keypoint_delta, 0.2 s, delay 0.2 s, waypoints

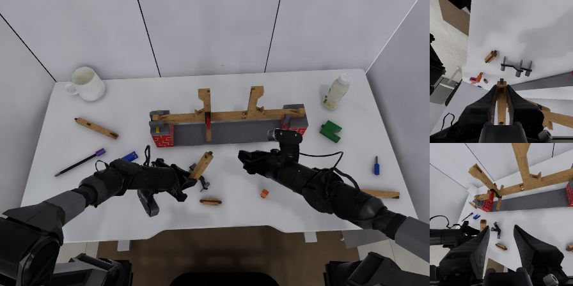R 80 635 278, -55 59 59, 82 53 23, 46. L -83 728 245, 65 73 21, -54 25 80, 18. Camera 834, -2 90 44, 100 2 0

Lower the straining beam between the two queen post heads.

R461528488487479495469489493 L500496500513493488495501517
